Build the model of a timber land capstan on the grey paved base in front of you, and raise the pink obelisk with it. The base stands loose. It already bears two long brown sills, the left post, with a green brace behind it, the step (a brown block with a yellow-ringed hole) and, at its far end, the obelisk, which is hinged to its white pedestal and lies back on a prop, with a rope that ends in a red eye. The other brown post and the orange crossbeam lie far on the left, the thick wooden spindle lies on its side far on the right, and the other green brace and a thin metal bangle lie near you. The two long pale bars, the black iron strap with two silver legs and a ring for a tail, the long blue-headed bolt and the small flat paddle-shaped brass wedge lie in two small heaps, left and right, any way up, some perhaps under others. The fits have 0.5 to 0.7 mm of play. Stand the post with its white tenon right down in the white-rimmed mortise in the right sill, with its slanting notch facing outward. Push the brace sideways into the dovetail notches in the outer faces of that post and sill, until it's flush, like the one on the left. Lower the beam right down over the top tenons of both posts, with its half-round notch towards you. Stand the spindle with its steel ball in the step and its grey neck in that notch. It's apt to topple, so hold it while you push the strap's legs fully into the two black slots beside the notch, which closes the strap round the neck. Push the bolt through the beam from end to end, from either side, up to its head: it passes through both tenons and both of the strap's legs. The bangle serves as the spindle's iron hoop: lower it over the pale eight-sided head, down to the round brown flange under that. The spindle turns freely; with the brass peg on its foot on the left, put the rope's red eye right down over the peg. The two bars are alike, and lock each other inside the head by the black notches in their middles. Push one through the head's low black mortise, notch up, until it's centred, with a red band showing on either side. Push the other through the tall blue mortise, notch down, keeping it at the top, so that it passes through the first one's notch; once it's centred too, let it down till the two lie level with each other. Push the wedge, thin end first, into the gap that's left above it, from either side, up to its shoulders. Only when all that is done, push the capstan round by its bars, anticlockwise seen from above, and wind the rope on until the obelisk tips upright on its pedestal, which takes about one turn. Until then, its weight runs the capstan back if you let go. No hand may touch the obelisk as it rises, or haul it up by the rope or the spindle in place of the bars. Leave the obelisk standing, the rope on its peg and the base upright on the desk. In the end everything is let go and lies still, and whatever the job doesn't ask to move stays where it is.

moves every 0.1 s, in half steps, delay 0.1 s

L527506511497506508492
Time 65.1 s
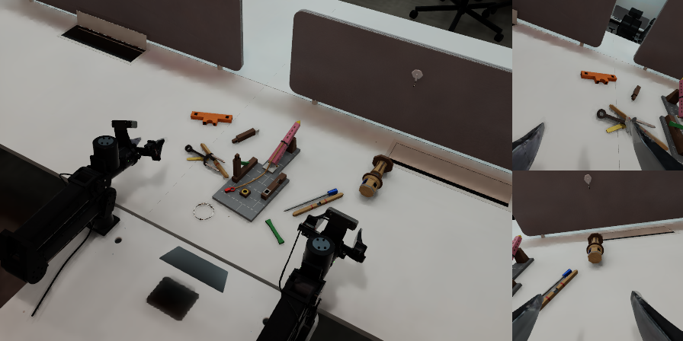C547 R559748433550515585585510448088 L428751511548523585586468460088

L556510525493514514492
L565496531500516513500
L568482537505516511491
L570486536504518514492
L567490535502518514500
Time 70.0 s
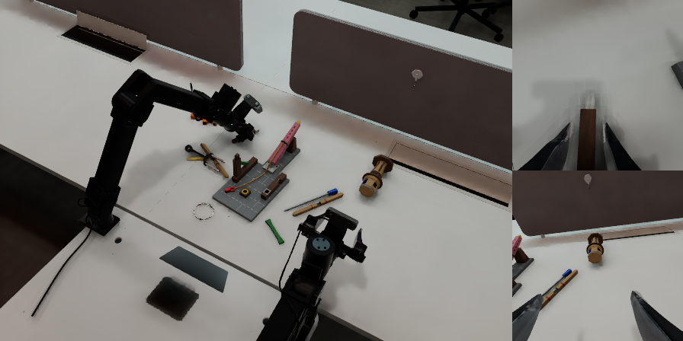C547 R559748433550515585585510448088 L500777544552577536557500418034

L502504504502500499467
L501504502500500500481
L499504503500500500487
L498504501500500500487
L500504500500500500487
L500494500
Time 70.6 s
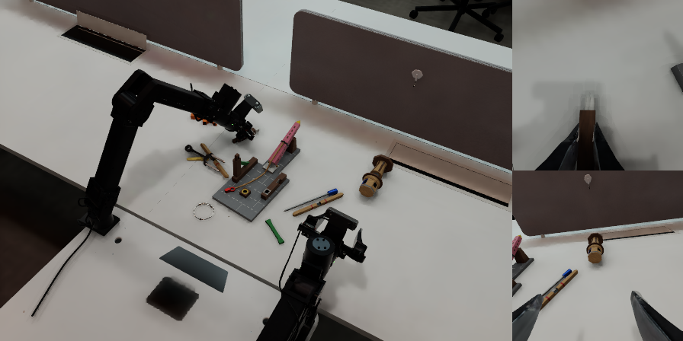C547 R559748433550515585585510448088 L500777544553576537557500418014

L497486499
L497466499
L499448498
L500454500
L498476501
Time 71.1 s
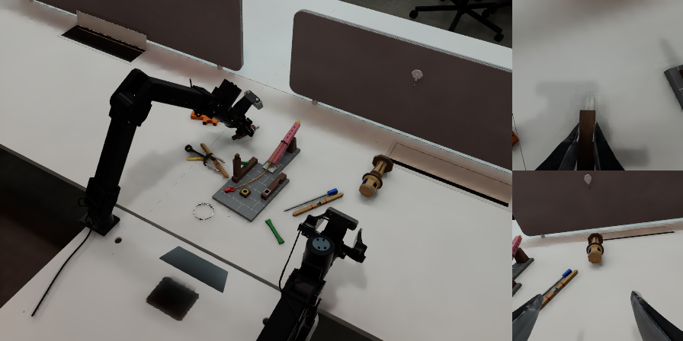C547 R559748433550515585585510448088 L500772545553577537557500418015

L496494497
L499494498
L500492500
L500492500
L500492500
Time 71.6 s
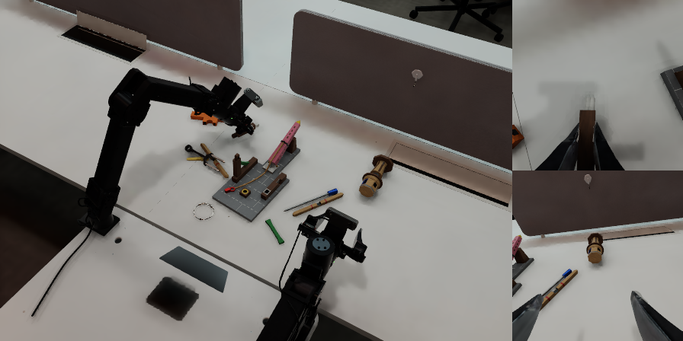C547 R559748433550515585585510448088 L500771544552577536557500418015

L500492500
L501496502
hold
hold
hold
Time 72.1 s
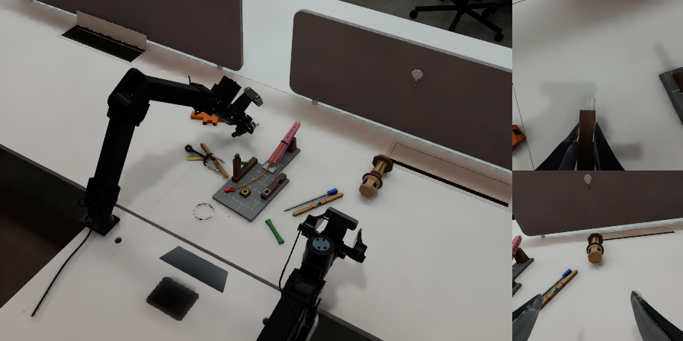C547 R559748433550515585585510448088 L500770544553577537557500418015

hold
R475512523484476494500 L507476468512516512490
R452522544469454490500 L516450435524532524490
R434522557465436486489 L526432413533544529490
R434520557471432485489 L522432415535544532490
R430526553476428487463 L514440421534542535490
R428530549482426489468 L513442423534542535490
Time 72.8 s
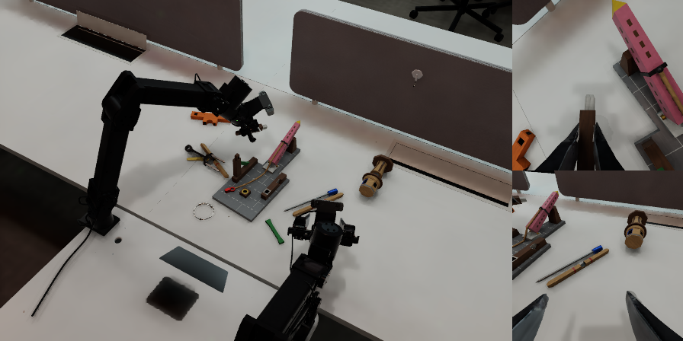C547 R547756443515538591599498484072 L505757528549578538530526408015

R426534545489424492461 L511456429534544535490
R426538541495422498476 L507468435534544535490
R433532531503428501488 L503484446537544536490
R439528522509436505500 L502490453536544534490
R456518514509454505500 L502496457536542534490
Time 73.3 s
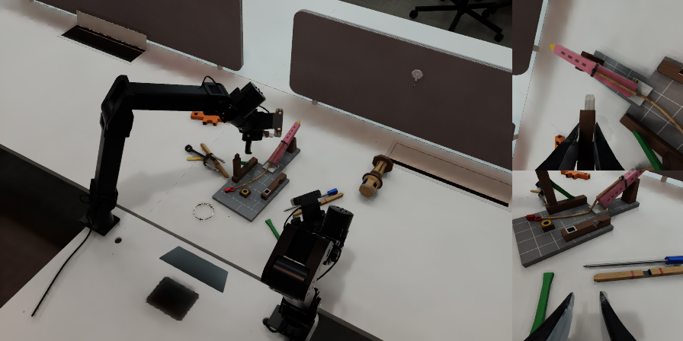C547 R531768452464548580591500541026 L509748511544580542487552416015

R467510509508468503500 L502500462536542534490
R482500504507482501500 L501506464538544533490
R491498500504490500500 L500512467537544531490
R496496500 L500516467537544531490
R496496500 L503514468537544531490
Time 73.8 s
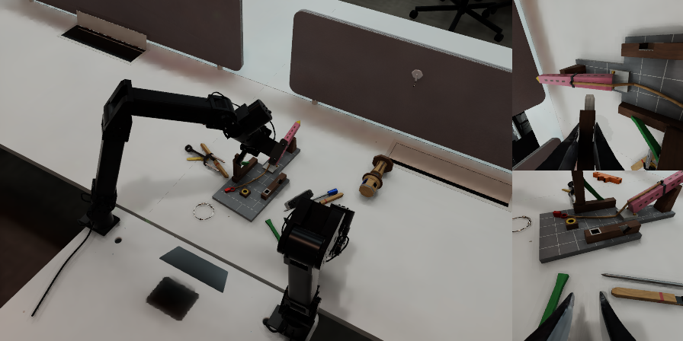C547 R526770453450545574582499557026 L510749501540578548445562444015

R495498498 L503516470537544531490
R495498498 L502520471537544531490
R496498497 L502520471537544531490
L502520471537544531490
L503520472537544531490
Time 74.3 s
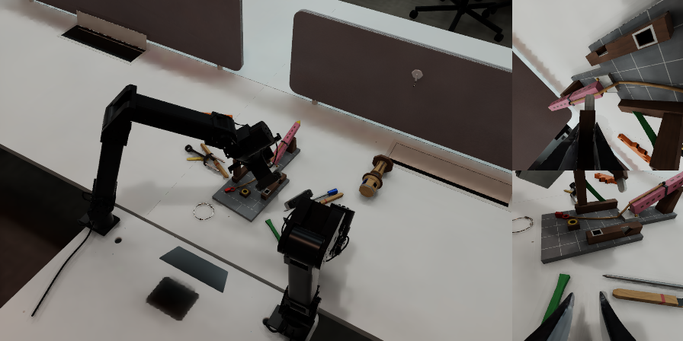C547 R526770453449544574582499558026 L510753493540574554417555486015

L503520472538544533490
L503520470538544533490
L503522470538544533490
L502526471538544533490
L502526471538542533490
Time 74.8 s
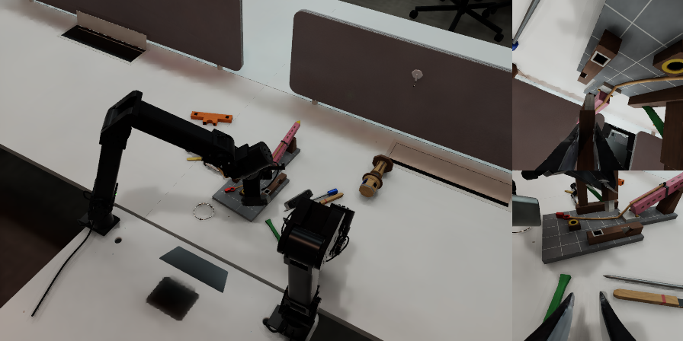C547 R525770453448544573582499558026 L511757485543569558410531530015

L503522472534538530490
L502520477530534526490
L500516487523524520490
L498512492518518514490
L496508497511508508490
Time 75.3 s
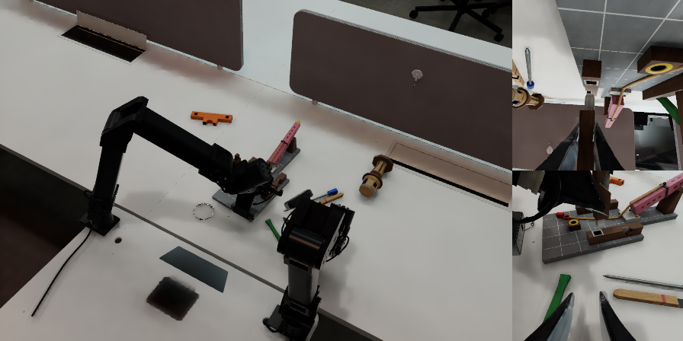C547 R525770453448544574582499558026 L512761478547565559419505558015

L498506501506502504490
L499504503
L499504503
L497504504
L497504504
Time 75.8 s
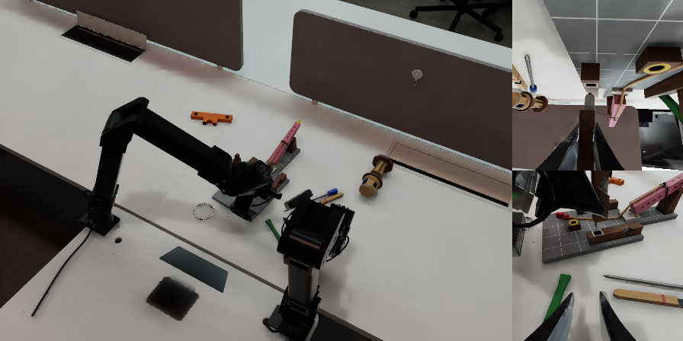C547 R525770453448544574582499558026 L512761478547565560420503560015

L497504504
L498504501
hold
hold
hold
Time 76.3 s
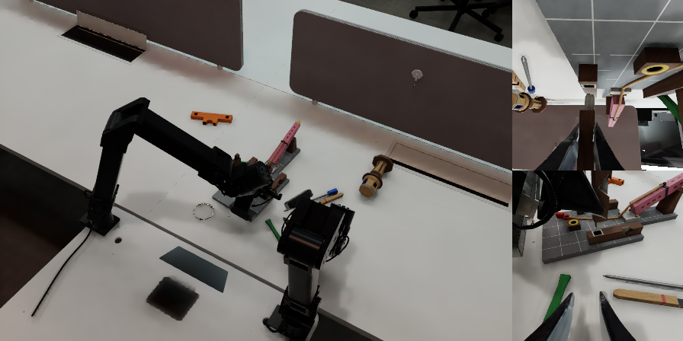C547 R525770453448544574582499558026 L512762478547564561420501560015

hold
L499502498
L500504496501502502490
L500506496
L500508496500502500490
L499506498
L499506498
L501508497
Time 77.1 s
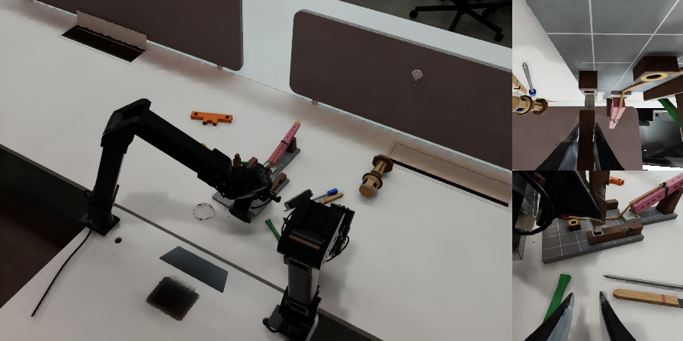C547 R525770453448544574582499558026 L511763478547564561421501561015

L502508499
L502510499
L500512500
L500514500
L500516500
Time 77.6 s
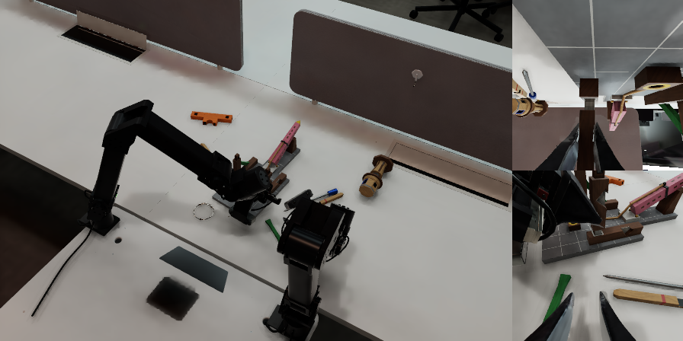C547 R525770453448544574582499558026 L511765477547564561421501561015

L501516502
L501516502
L500512500
L500506500
hold
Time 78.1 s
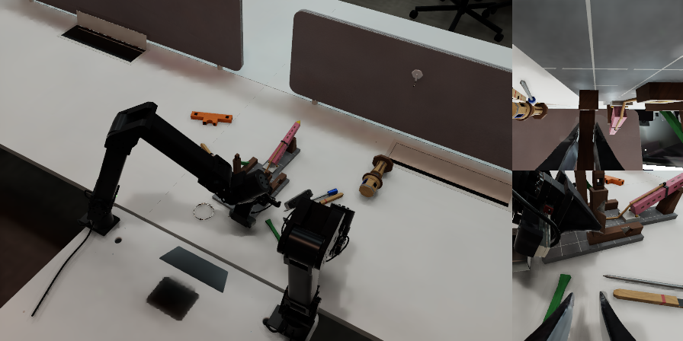C547 R525770453448544574582499558026 L512768477547564561421501561015

L500504500
L499504498
L499504498
L500504500
L499504498
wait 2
L500502500499500498514
L500502500499498498514
R497496499482516519500 L488488488500498500510
R496490495464530537500 L477466475
R497490493451540547500 L446452483
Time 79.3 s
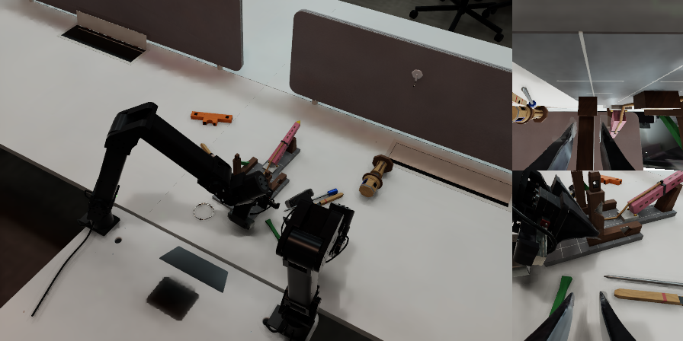C547 R525769453449545574584507554026 L510769476547565560421501561027

R497492493449542551500 L420448500
R497494493449544551500 L402450522
R498494492450546550500 L396452529
R498496492452548549500 L397454539
R499498494455550550500 L400458547
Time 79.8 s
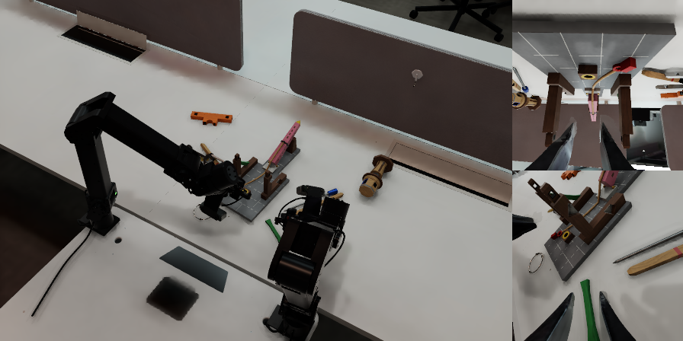C547 R523766451454553571583553515026 L489758477547565560421502561027

R499498494457554549500 L405460556
R499496494458556546500 L408464563
R499498494459558545500 L412466567
R499502494461558545500 L413468569
R502502495461560545500 L425472562504504503500
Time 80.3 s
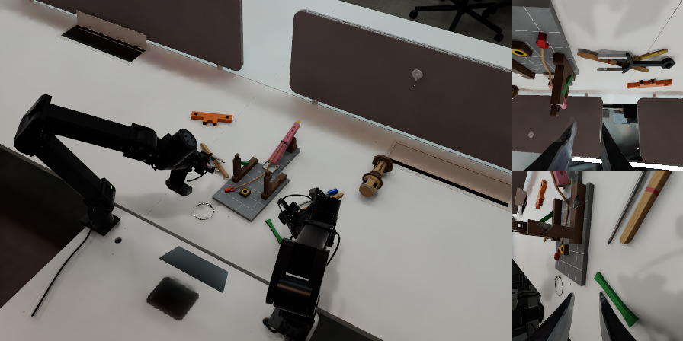C547 R522765449461560570554577465026 L466748492547564561419504559027

R501504493461560545500 L437476554504506505500
R501502493463562544500 L457484536502506504500
R503500496465564543500 L471488522
R505500496464564541500 L487494510
R504502494464564541500 L495498504
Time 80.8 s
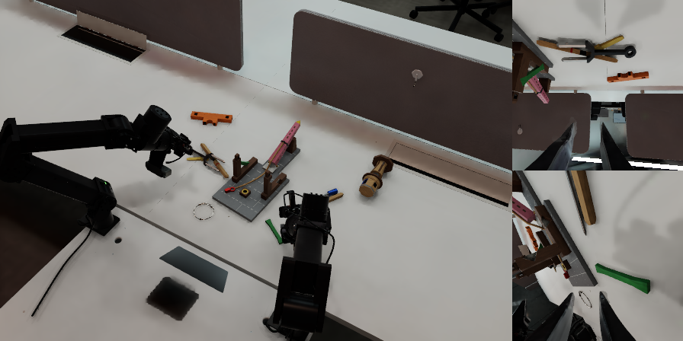C547 R520765447469567568509573432026 L454744502547564560420502560027

R501502493464564541500
R501502493464564541500
R504500494466564540500 L501496502
R503502492466564540500 L501496502
R501502493463564539500 L501496502
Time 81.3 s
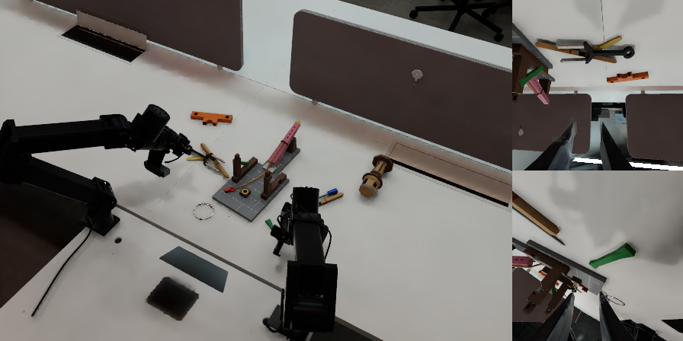C547 R518765445476577559449542425026 L453744503548564560421502561027

R501502493463564539500 L503496501
R503502492468558535500
R502504490472552531500
R502502495479538521500
R503502496484528514500
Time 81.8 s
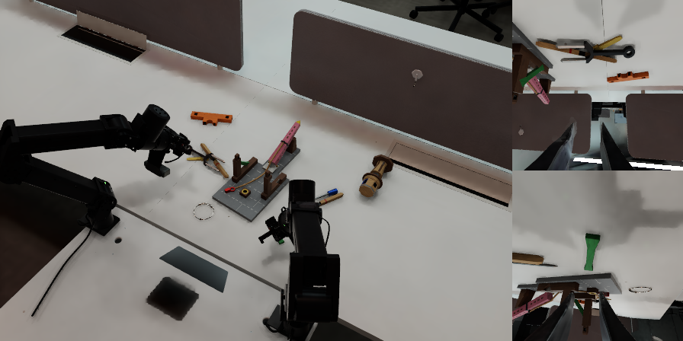C547 R517765443476583550415506448026 L454744503548564560421502561027

R504500500492516506500
R504500500496508502500
R504500500
hold
hold
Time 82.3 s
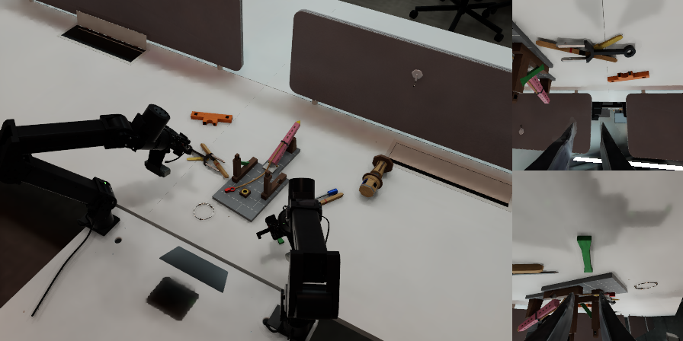C547 R517765442475584548411499455026 L454744503548564560421502561027

hold
hold
hold
hold
hold
hold
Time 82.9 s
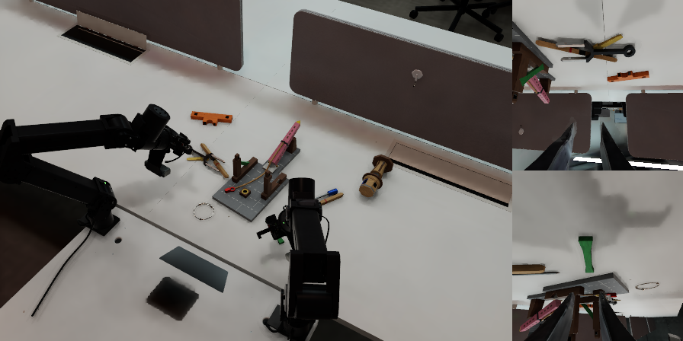C547 R517765442476585548410500456026 L454744503548564560421502561027

R497530508
R496558515
R498548514
R497530517
R497528517
R495530513
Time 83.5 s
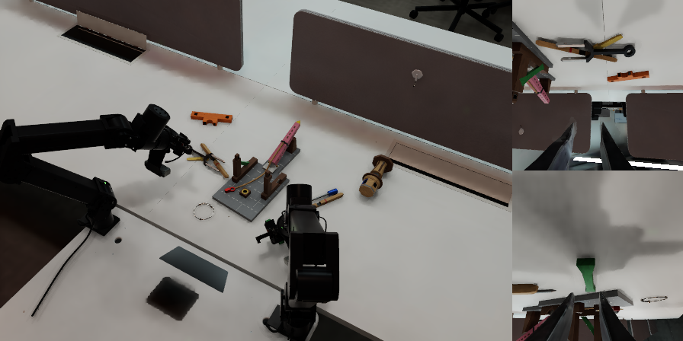C547 R517774445476585547410499456026 L454744503548564560421502561027

R493522514
R496510511
R500504504
R500502500502500499475
R499502498502500499475
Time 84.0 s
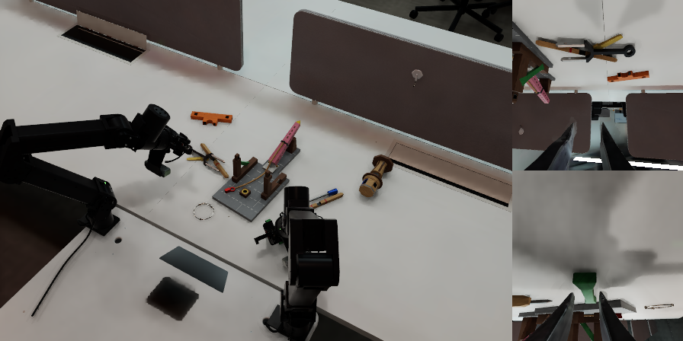C547 R516778447477585548410500456019 L454744503548564560421502561027

R499502498502500499489
R500502500500500500492
R500502500500500500492
R499502498500500500492
R500492500
R500484500
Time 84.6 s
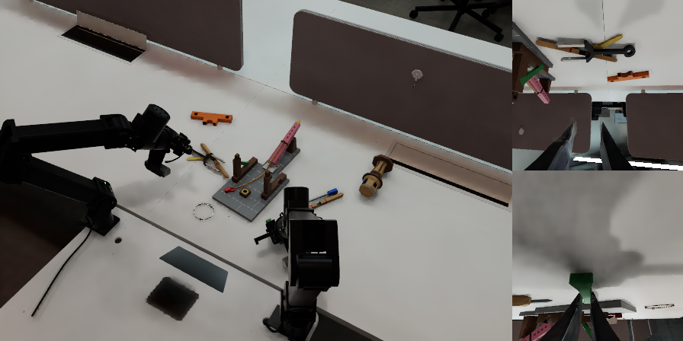C547 R516778447477585548410500456009 L454744503548564560421502561027

R500464500
R500450500
R499466498
R500488496
hold
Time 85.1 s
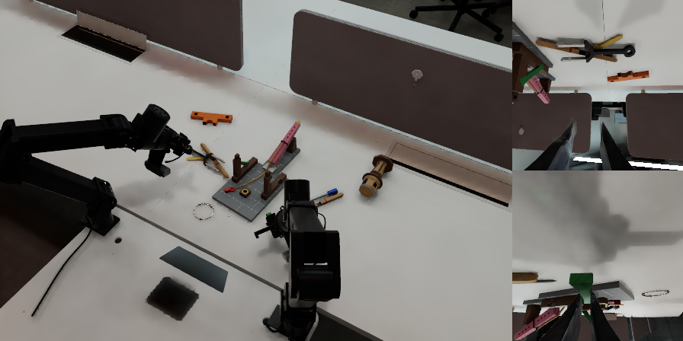C547 R516771447477584548410500456009 L454744503548564560421502561027

hold
R499496503
R499496503
R501496502
hold
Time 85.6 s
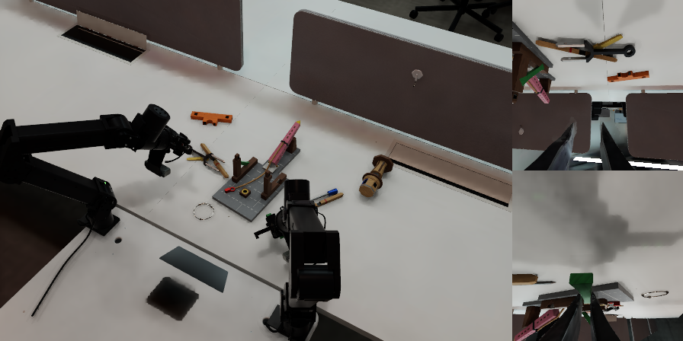C547 R516771447477585548410500456009 L454744503548564560421502561027

hold
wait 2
R502488490508480489492 L541504507477486502500
R504474480518462481492 L584506514453474502500
R502474477521450475492 L601516513436466501500
R501480478520446473492 L593520505432464501500
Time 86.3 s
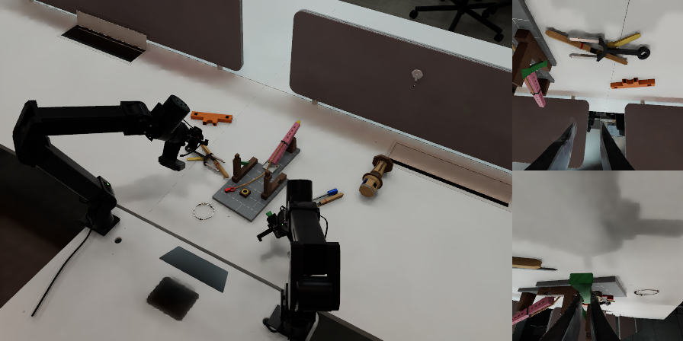C547 R517767445476582551417510445009 L465743506541574553415510552027

R501490493522444472492 L578528497431464504500
R498494505524444471492 L568532490431464504500
R497498517527446468492 L559534485431464504500
R498500523529448467492 L555532481429464504500
R499500527529448467492 L549532477427464505500
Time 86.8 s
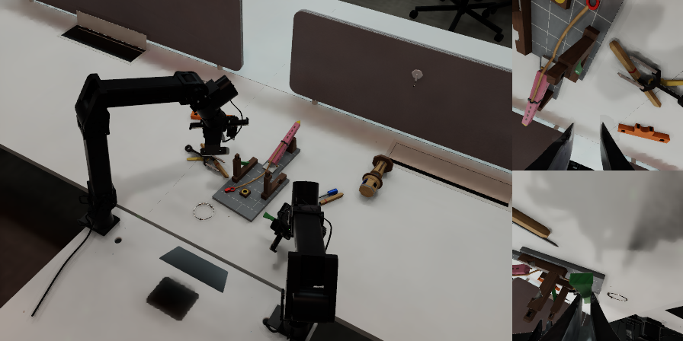C547 R517765445472579555450538422009 L486749507530593519405527516027

R499500527529448469492 L545532474427466505500
R499498527531450468492 L545532473428466507500
R499498527532450465492 L546530472428466507500
R499498527531450463492 L546528470427464505500
R499498527531452463492 L546524470427464505500
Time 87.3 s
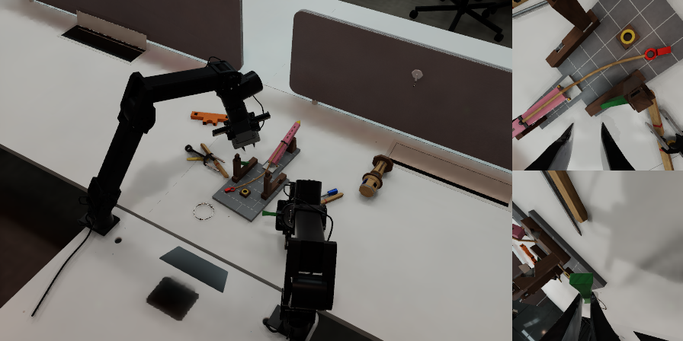C547 R518765451469574561494562422009 L500757505528593477406522475027

R500498524533452462492 L543518473434468504500
R500496524533454462492 L536514474440472504500
R502496523533454462492 L525506477455480503500
R502496523535454462492 L516500482466484503500
R501498522534454460492 L506494484478492501500
